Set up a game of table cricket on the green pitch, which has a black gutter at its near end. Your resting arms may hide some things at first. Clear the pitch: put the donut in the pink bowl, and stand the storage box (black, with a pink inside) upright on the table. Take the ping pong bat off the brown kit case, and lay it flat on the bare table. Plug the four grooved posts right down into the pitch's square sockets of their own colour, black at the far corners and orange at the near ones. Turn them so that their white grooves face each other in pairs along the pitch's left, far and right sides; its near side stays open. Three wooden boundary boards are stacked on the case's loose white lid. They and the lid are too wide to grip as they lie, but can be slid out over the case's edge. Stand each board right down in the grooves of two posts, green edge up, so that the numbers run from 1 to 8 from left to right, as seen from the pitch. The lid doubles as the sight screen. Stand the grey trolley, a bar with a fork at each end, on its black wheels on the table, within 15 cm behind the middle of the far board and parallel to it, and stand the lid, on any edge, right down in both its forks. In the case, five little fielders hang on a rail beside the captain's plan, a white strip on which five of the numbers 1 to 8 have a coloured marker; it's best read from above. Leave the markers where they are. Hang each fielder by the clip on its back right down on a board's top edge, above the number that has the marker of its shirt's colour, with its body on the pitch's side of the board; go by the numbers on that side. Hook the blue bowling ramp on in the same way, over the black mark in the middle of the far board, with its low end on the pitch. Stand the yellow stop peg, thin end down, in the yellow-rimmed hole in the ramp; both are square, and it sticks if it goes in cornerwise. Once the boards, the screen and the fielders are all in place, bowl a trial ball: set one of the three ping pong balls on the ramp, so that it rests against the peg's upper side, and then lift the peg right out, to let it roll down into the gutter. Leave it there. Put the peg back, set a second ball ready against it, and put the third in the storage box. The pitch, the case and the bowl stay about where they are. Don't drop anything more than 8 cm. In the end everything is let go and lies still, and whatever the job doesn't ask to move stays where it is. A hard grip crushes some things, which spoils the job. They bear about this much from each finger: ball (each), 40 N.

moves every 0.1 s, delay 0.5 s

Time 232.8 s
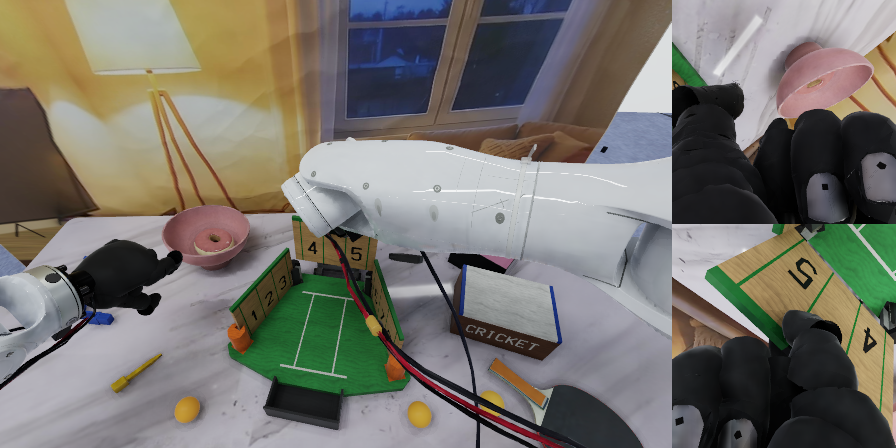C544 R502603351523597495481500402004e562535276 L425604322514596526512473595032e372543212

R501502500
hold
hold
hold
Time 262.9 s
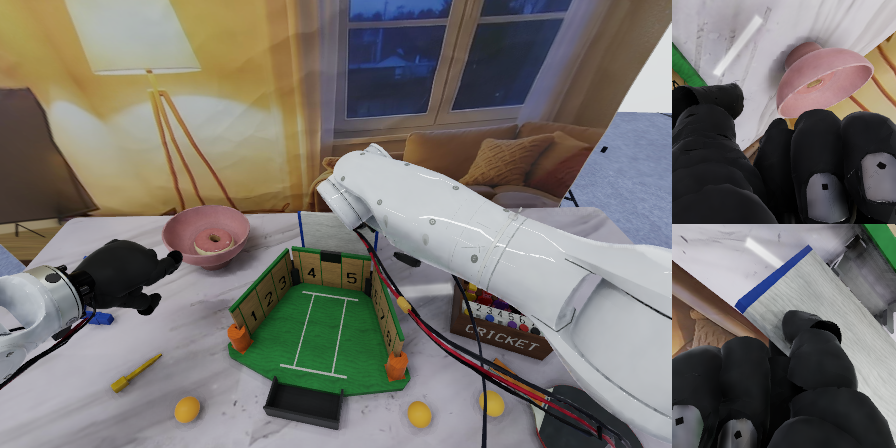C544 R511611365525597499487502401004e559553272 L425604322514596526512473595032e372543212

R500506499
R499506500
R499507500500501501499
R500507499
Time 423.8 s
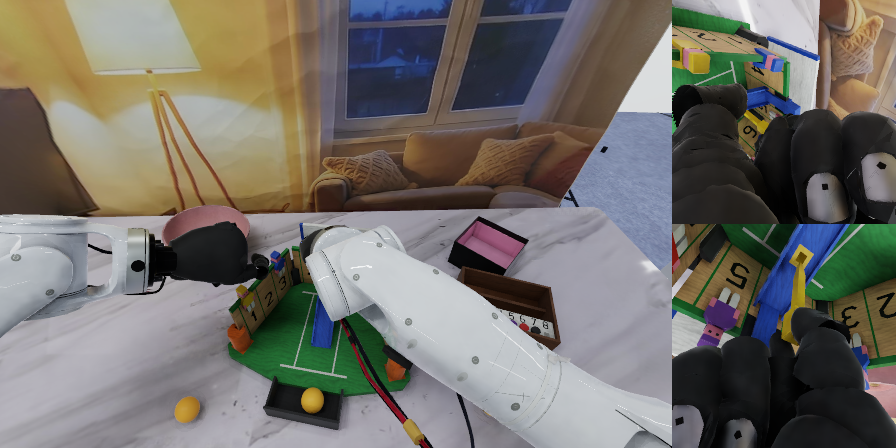C544 R493613336488599502482500402012e567579252 L460597326512590541589471536029e381554231

hold
hold
R501503500500499500491
R501506500
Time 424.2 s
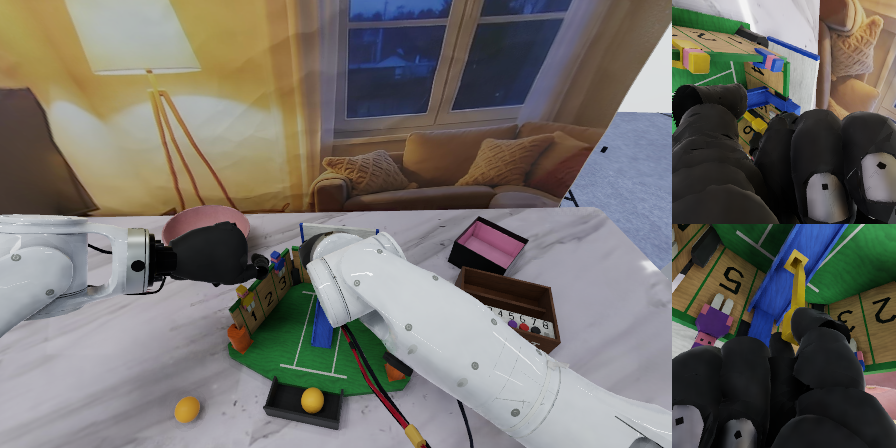C544 R492615335488599502483499402012e567580251 L460597326512590541589471536029e381554231

R502506500
R502506500
R502508500
R500500500
R500500500500500500491
hold
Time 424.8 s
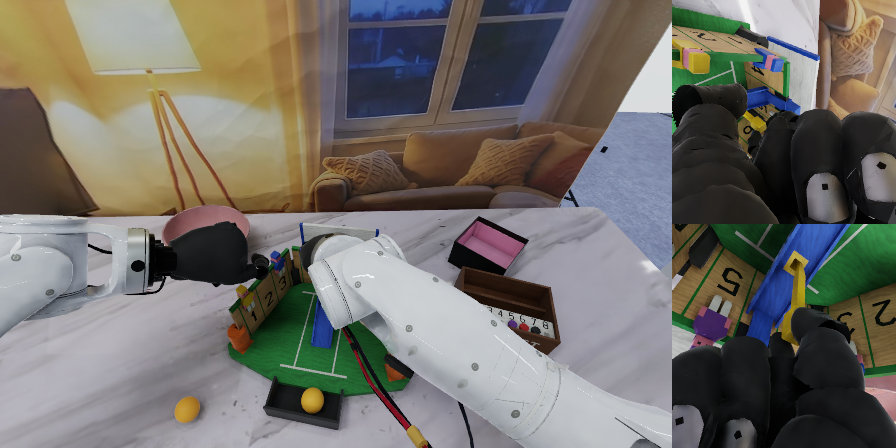C544 R492616335487599502484500401012e567580251 L460597326512590541589471536029e381554231

hold
hold
R503502498499500499491
R504502496498501498491
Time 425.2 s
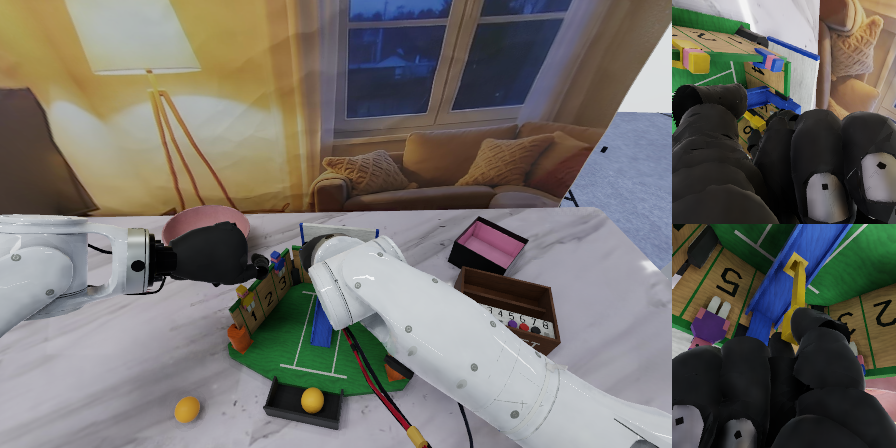C544 R492617335487599502484500401012e567580250 L460597326512590541589471536029e381554231

R504502497
R502502500
R503502502
R502503503
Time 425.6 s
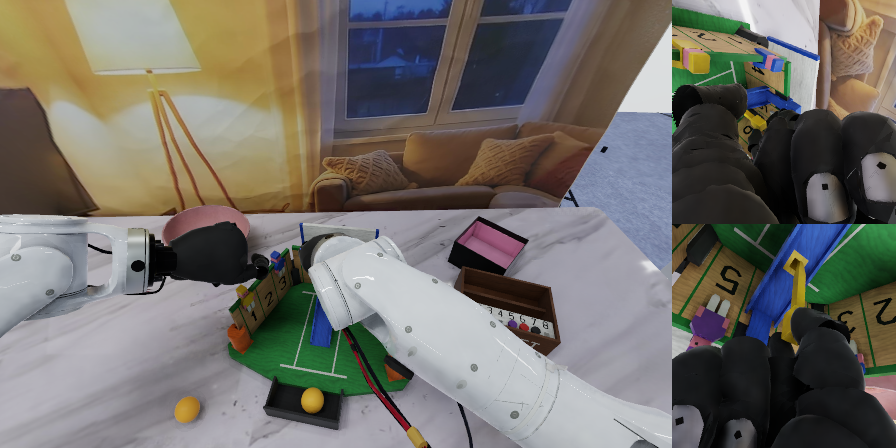C544 R492617335487599502484500401012e567580250 L460597326512590541589471536029e381554231

R502504503
R501504502
R499505501
R500500500500500500492
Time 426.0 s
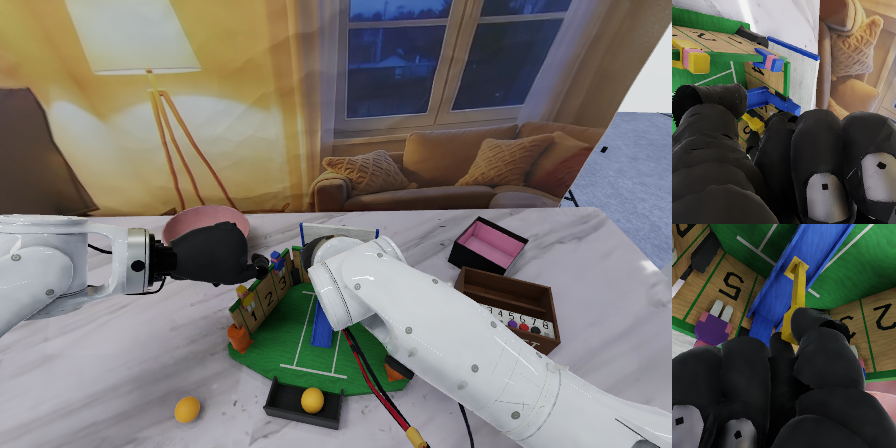C544 R492617335488599501483499401012e567580251 L460597326512590541589471536029e381554231

R500500500
hold
hold
hold
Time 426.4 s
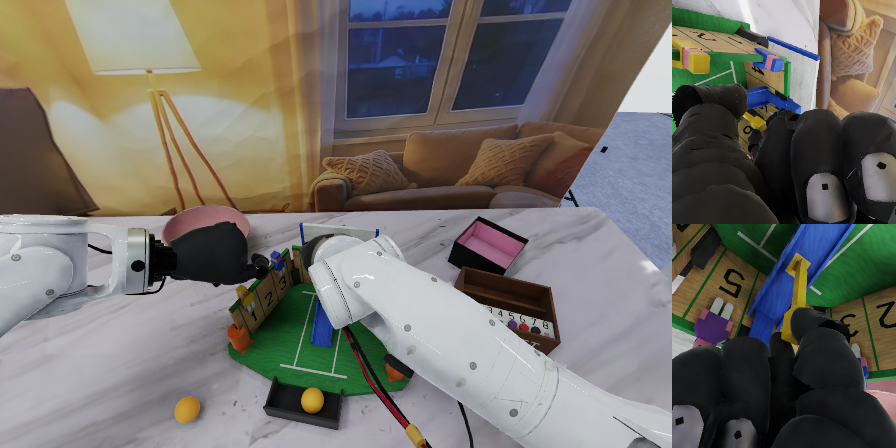C544 R492617336488599502483500401012e567580251 L460597326512590541589471536029e381554231

R500493500
R500485500
R499486501
R500493502
R501498502
R501498502
R501498501
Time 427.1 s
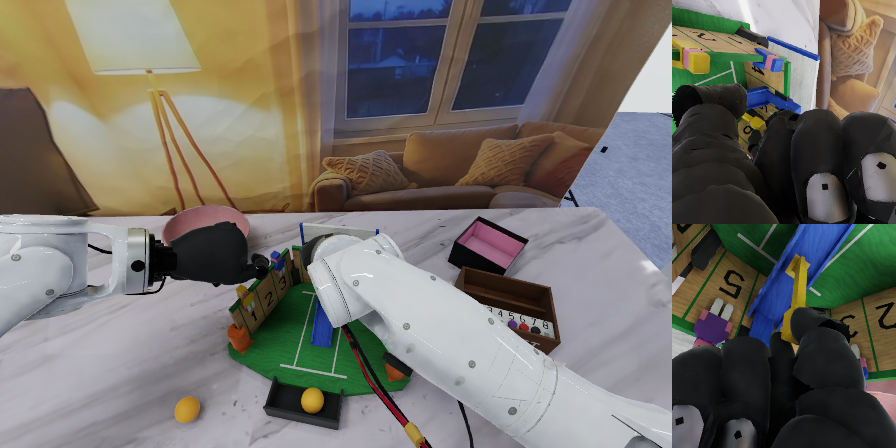C544 R492615335489599501484499401012e567580251 L460597326512590541589471536029e381554231

hold
hold
hold
hold
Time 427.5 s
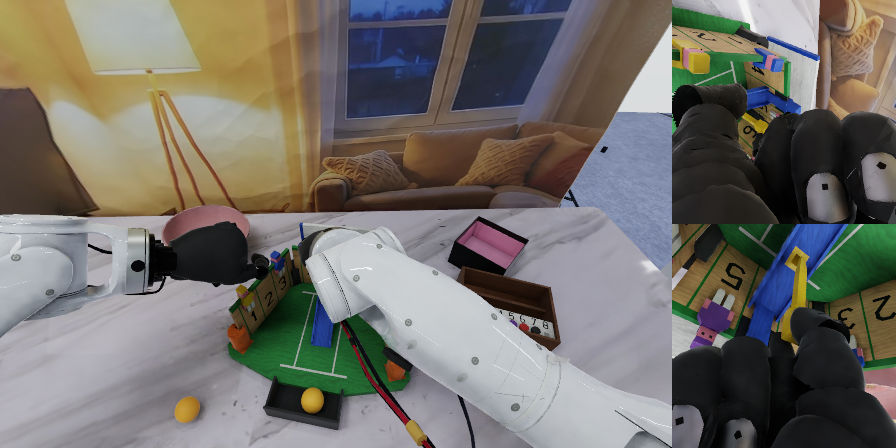C544 R492614336488599502484500401012e567579252 L460597326512590541589471536029e381554231

R500503501502500501492
R501506502504500502492
R502508501503500502492
R502505500
R501502500
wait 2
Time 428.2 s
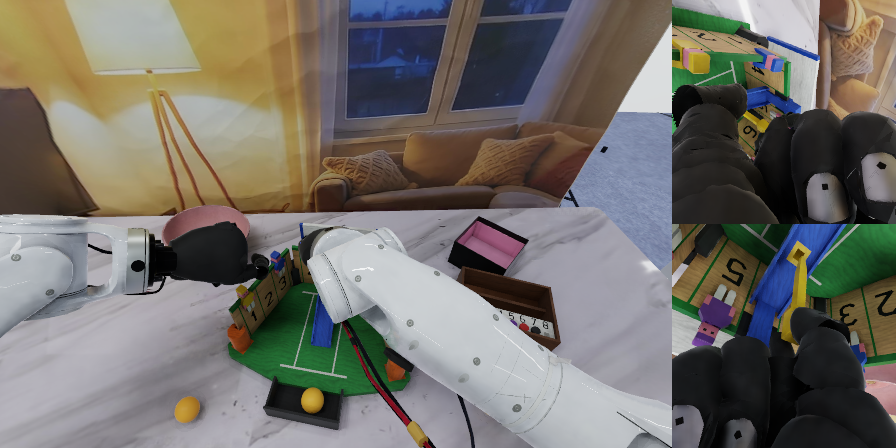C544 R492614336487599505484502401012e567580251 L460597326512590541589471536029e381554231

R500504499
R500506499
R500506499
R500506499
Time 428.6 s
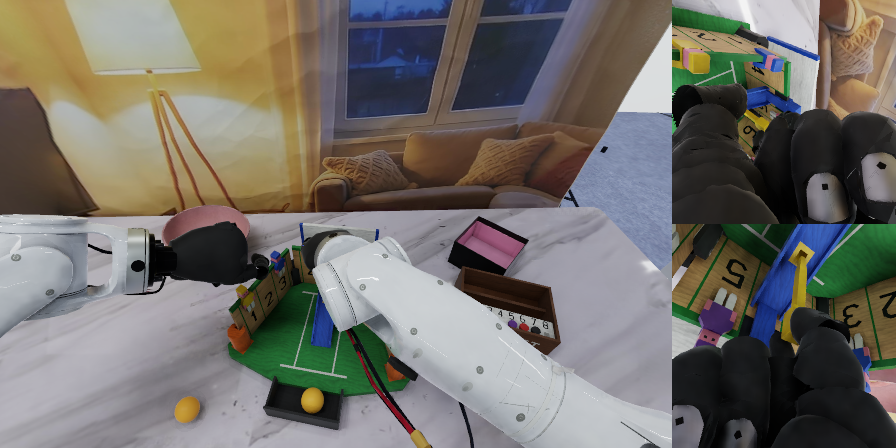C544 R493615337486599506483503401012e568581250 L460597326512590541589471536029e381554231

R500507499
R499507499
R499507499
R498508498
R498506498
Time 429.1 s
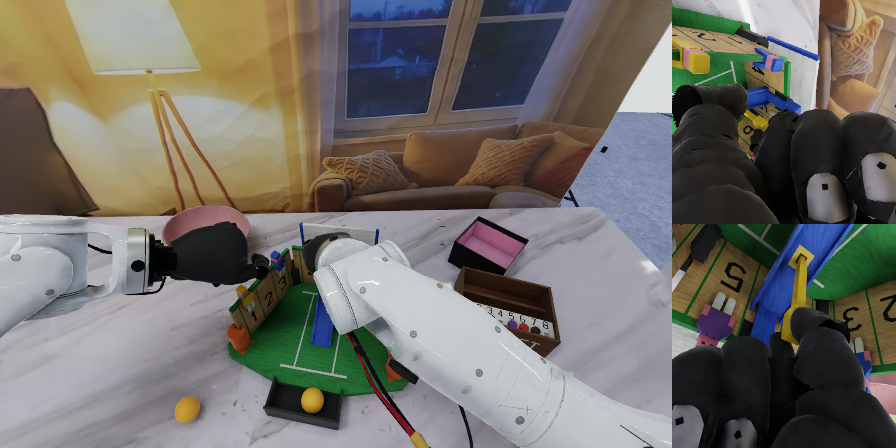C544 R493617337486599506483504401012e568581249 L460597326512590541589471536029e381554231

R498506498
R498507499
R498506498
R498503498
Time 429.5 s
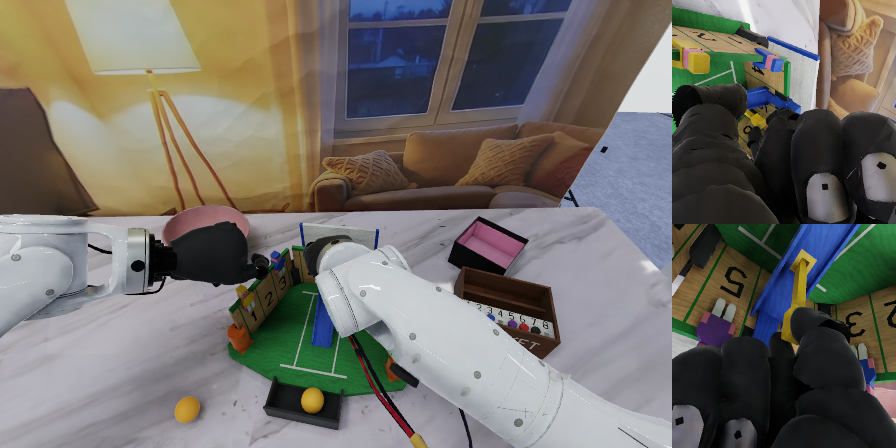C544 R493619337486599506483504402012e568582248 L460597326512590541589471536029e381554231

R498501499
R498501499
R498501499
R498501499
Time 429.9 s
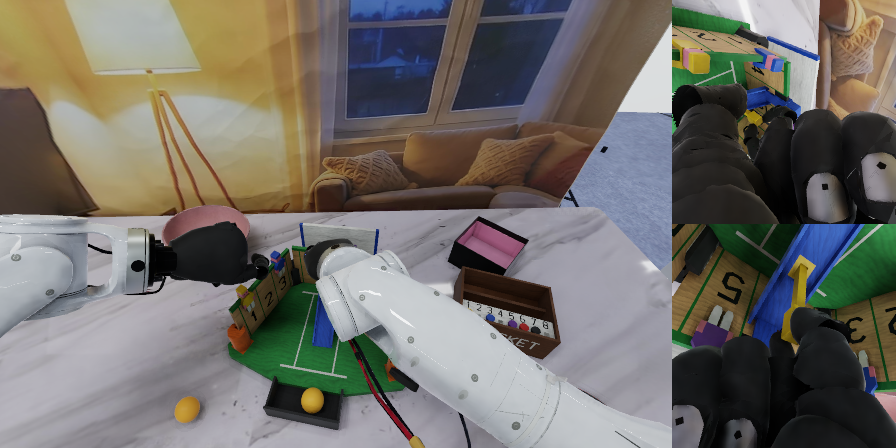C544 R493621337486599506483503402012e568582248 L460597326512590541589471536029e381554231

hold
hold
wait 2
R500501499500500500523
R500501499500500500523
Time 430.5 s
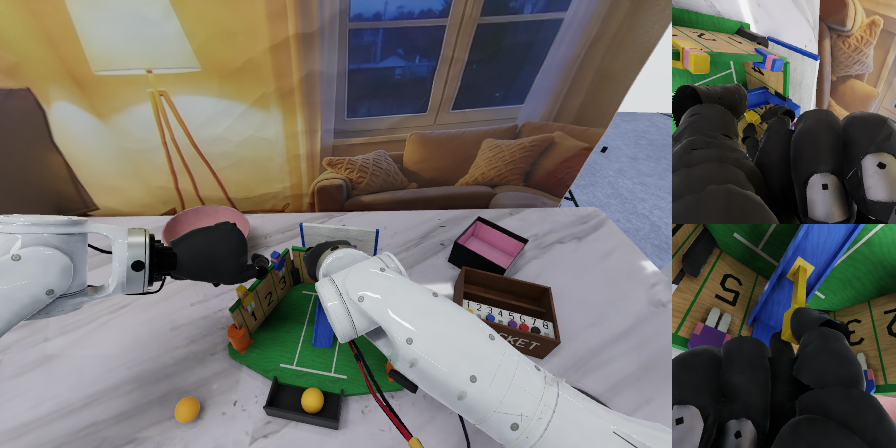C544 R493622336486599506483504401012e568582248 L460597326512590541589471536029e381554231

R500500500500500500514
R500498501
R500498501
R500498501
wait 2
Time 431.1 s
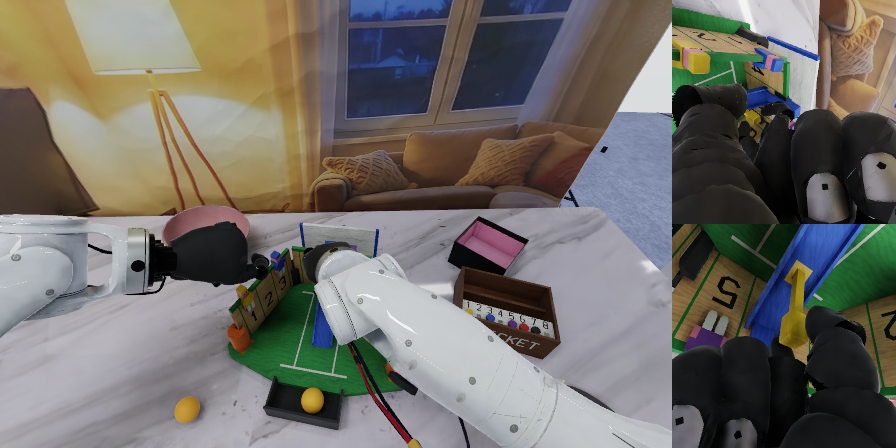C544 R493622336486599506484503401028e568582248 L460597326512590541589471536029e381554231

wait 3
R500480494498498499527
R499461487497496497527
R499461481497492496512
R499475473496489495500
R500486473496491494500
R500495471495490494500
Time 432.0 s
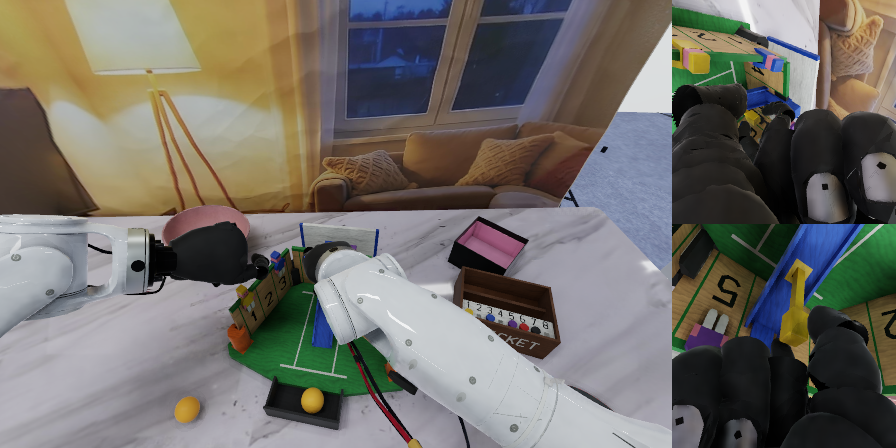C544 R493620334487599503484501401044e569581249 L460597326512590541589471536029e381554231

R502503467494488494500
R504505472495491495500
R500509472495491496500
R497514468495489496500
